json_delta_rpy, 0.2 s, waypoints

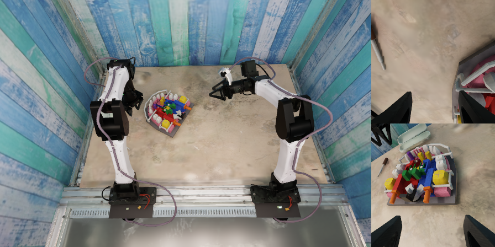R 445 -60 155, 14 89 -43, 86 -33 -38, 59. L 363 317 122, -17 2 -99, 81 -56 -15, 46. Camera -176 59 924, 50 1 -86, -1 -100 -2

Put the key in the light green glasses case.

{"right": {"position": {"x": 0.7, "y": 0.0, "z": 1.3}, "rotation": {"roll": 0.4, "pitch": 0.0, "yaw": 0.1}, "grip": 0.66}, "left": {"position": {"x": -29.1, "y": 28.1, "z": -1.3}, "rotation": {"roll": -8.2, "pitch": 2.2, "yaw": -1.6}, "grip": 0.50}}
